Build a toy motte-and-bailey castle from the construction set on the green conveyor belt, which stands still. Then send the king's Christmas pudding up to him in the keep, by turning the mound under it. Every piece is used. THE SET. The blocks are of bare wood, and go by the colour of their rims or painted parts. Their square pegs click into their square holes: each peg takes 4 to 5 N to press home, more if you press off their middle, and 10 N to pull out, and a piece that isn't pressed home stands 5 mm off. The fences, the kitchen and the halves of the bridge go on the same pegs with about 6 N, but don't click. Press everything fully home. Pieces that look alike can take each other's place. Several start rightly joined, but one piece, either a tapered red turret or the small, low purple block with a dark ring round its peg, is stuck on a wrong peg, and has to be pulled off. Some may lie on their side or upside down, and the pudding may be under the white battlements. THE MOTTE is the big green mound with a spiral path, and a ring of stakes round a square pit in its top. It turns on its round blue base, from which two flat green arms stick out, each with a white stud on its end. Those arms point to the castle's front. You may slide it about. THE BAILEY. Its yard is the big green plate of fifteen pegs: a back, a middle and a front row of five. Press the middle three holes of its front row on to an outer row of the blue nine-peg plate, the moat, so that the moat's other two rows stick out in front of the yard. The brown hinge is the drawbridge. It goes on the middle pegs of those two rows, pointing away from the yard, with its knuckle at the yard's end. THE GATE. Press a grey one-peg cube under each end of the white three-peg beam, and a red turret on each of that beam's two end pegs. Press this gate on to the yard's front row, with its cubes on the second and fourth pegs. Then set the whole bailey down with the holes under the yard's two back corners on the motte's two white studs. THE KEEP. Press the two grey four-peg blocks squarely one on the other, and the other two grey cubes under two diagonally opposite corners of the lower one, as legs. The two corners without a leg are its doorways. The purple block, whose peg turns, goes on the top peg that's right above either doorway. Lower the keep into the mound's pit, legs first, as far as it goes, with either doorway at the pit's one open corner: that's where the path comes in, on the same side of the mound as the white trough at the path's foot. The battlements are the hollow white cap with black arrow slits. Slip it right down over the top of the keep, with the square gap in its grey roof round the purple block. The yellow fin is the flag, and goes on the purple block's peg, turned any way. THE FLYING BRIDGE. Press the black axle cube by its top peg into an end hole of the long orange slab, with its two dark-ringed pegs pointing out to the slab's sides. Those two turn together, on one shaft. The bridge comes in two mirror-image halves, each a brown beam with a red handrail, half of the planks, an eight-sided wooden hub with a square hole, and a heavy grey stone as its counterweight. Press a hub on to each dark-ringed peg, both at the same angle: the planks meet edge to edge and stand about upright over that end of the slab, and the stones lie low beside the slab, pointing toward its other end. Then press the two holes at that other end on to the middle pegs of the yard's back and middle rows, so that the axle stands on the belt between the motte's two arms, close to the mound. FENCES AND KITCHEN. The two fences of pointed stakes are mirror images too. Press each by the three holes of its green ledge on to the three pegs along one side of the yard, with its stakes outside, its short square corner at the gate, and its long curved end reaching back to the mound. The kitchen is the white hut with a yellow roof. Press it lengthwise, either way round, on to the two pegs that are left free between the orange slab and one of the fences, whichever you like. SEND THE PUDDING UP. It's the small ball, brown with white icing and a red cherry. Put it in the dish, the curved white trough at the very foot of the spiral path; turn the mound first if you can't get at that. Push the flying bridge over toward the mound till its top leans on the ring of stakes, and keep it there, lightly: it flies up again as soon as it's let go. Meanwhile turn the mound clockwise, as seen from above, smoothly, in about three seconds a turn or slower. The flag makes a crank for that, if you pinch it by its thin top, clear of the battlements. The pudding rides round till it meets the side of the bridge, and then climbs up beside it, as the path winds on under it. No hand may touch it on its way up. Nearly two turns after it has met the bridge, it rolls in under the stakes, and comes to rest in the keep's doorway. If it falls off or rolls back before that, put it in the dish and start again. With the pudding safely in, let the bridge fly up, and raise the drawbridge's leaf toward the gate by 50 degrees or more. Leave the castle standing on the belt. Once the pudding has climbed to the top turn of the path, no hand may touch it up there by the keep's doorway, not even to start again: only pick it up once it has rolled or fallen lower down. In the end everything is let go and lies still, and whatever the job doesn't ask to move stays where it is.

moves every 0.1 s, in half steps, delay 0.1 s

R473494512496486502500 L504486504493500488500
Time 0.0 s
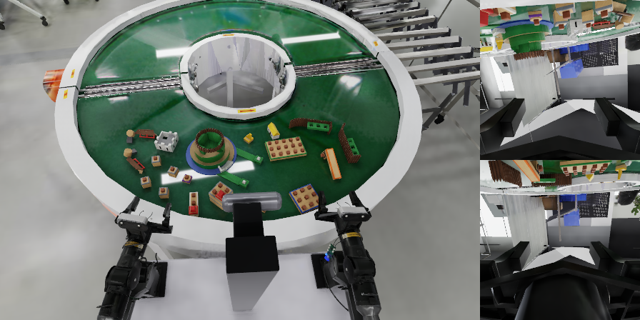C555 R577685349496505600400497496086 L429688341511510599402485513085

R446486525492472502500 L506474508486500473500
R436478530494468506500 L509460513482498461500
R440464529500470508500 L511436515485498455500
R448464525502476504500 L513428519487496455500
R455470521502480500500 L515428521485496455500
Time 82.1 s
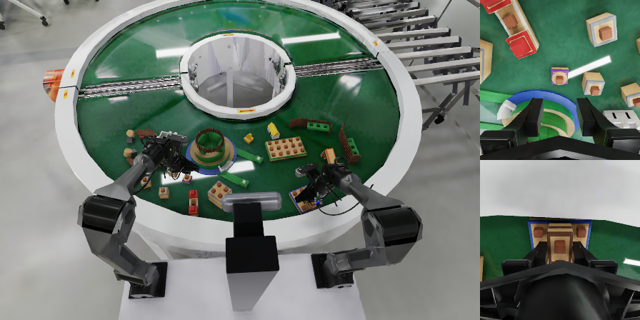C555 R565721361494599513410500457031 L443707381507596527403500526041

R506498506
R508496502
R508496500
R502498496
R498498492
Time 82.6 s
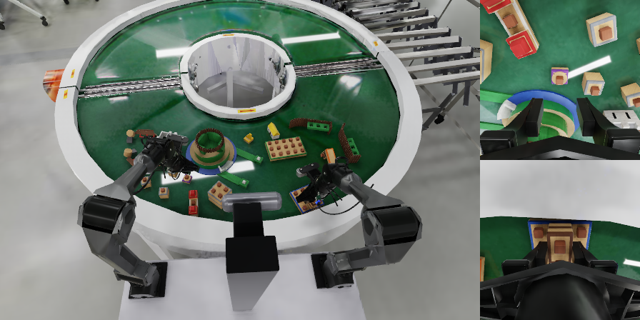C555 R566722361494599512410500457031 L443707381507596527403500526041

R494498494
R492498494
R495506490496500500490
R499514486494500498490
R501518482490500497490
R501520476488500497490
R501520476488500497490
R501518476488500497490
R501518476490500497490
R501518476490500497490
R499514482492500498490
R499508488494500500490
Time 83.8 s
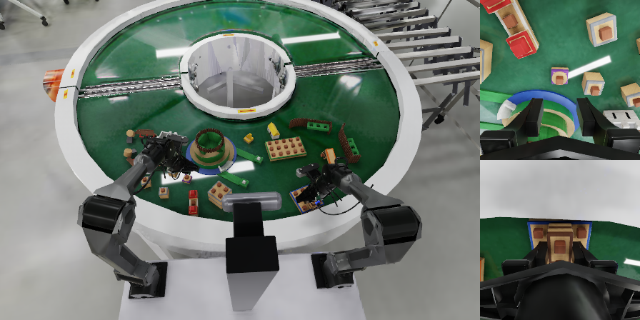C555 R566722361494599512410500457031 L443707381507596527403500526041

R496504494498500500490
R496500500500500500490
hold
hold
R498502498
R498502498
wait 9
R501518486490500497490
R506532472480498495490
R508540458474498495490
R511546445470498494490
R516548435466498492490
R516552423462498492490
R516550425462498492490
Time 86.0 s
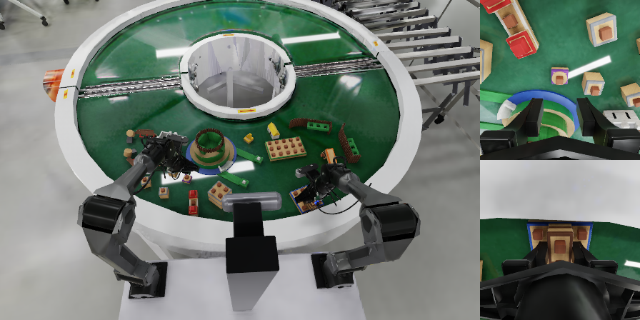C555 R566723361495599511409500458031 L443707381507596527403500526041

R516550425464498492490
R516550425464498492490
R516550425464498492490
R513540441470498494490
R511530457478498497490
R508522470484498497490
R503514482492498498490
R500504496498498500490
R500494508504500502490
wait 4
R500500500500500500523
R500500500500500500523
R500498500500500500519
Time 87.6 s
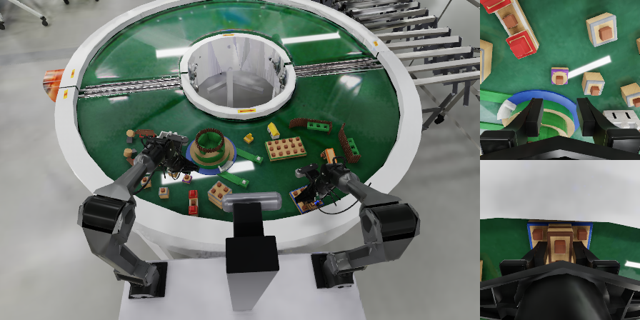C555 R566723361495599511409500458042 L443707381507596527403500526041

R500494498
R500478498
R500464498
R502448496
R502438496
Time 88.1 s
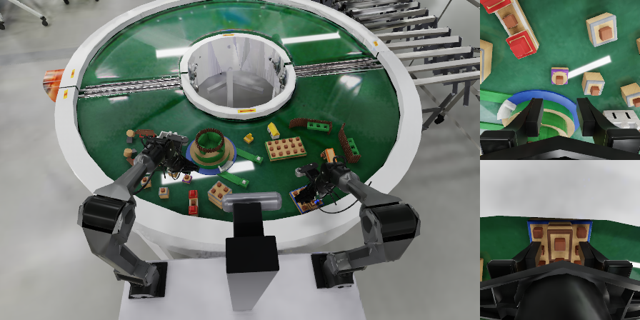C555 R566721362495599511410500457053 L443707381507596527403500526041

R502452496
R504470496
R504484496
R504488498
R504486498
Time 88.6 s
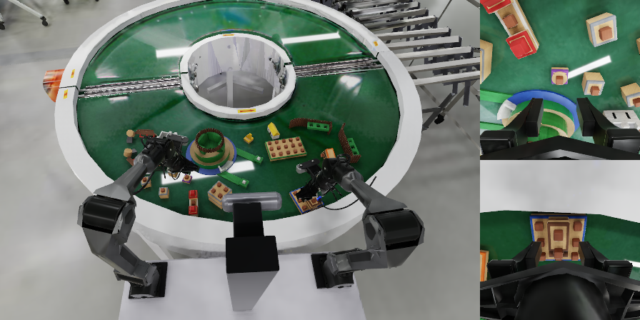C555 R565716361494599511410499457053 L443707381507596527403500526041

R504486498
R504486498
R504488498
R504488498
R504490500
R504490500
R504490500
R504492500
R504492500
R504492500
R504492500
R504492500
R504494500
R504496500
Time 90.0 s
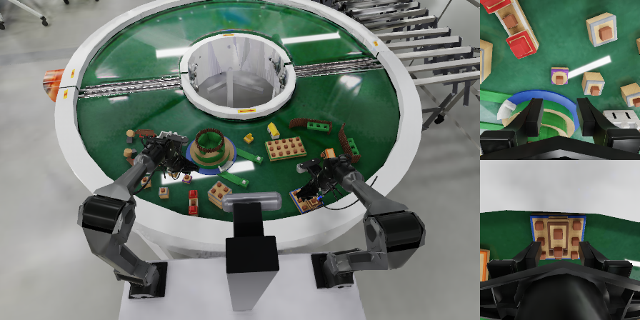C555 R565715361494599511409499458053 L443707381507596527403500526041

hold
hold
hold
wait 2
R497462520502502500531
R492426540504504500531
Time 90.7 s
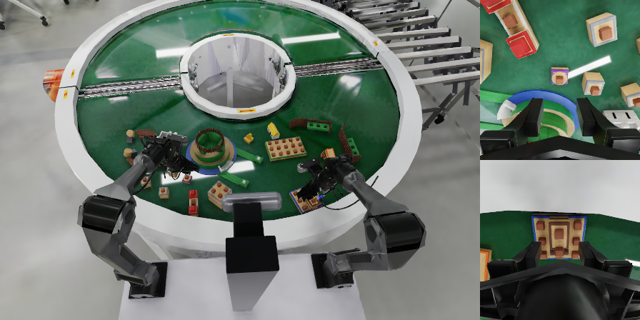C555 R566714361494599511409500458060 L443707381507596527403500526041

R487424559506506502517
R484446567506508502500
R482468571504508500500
R487486549502506500500
R483488553502506500500
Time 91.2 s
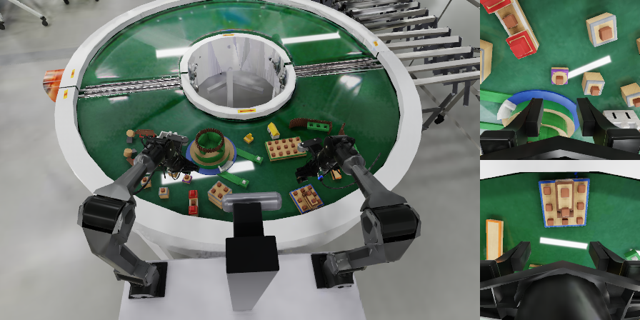C555 R564701374494598516407501463084 L443707381507596527403500526041

R478488563504506502500
R478486573506506502500
R481490557506504502500
R483492547506504500500
R484494541506504500500
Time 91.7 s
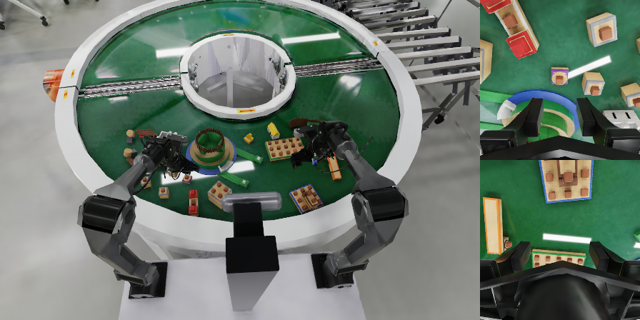C555 R561699386494598519406501467084 L443707381507596527403500526041

R484492541506504500500
R484492535506502502500
R486492529
R487492523
R487492521506500502500
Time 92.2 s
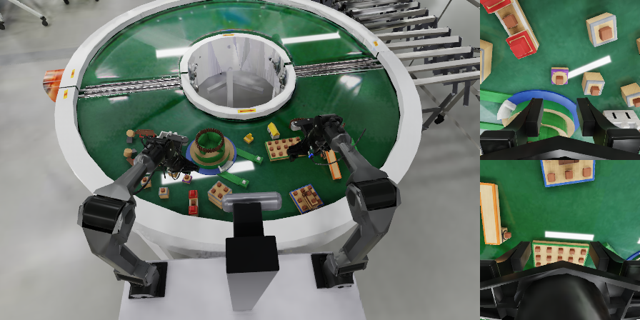C555 R559699393495598520405501470084 L443707381507596527403500526041

R487492521506502502500
R487490521506502502500
R487488521506500502500
R489488515506500500500
R492490508
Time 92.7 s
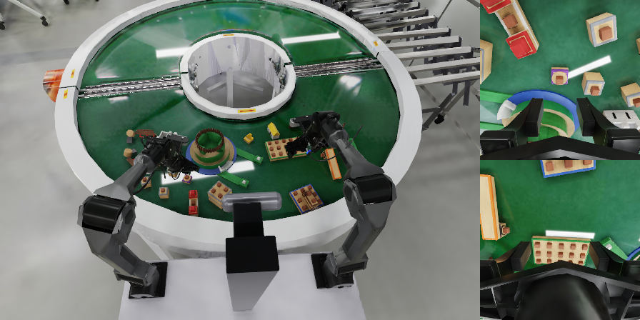C555 R558699397495598521404501471084 L443707381507596527403500526041

R492490504
R494490504
R494490504
R494490504506498500500
R494490504
R494490504
R494490504
R494490504
R494490504
